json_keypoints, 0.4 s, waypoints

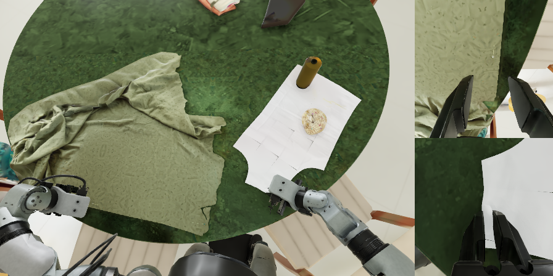R 262 -95 16, 16 62 -77, 96 -28 -3, 8. L 122 445 86, 6 -1 -100, -100 3 -6, 40. Camera 150 10 712, 33 16 -93, 20 -98 -9
{"right": {"points": [242.9, -169.7, 108.2, 248.3, -91.2, 16.5, 275.6, -99.1, 15.8]}, "left": {"points": [115.5, 445.4, 206.1, 92.4, 445.7, 84.6, 152.1, 443.7, 88.0]}}

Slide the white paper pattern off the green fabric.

{"right": {"points": [243.7, -170.1, 109.6, 254.1, -92.9, 17.8, 273.3, -98.6, 17.4]}, "left": {"points": [115.5, 445.2, 206.1, 92.1, 445.6, 84.6, 152.5, 443.7, 88.0]}}
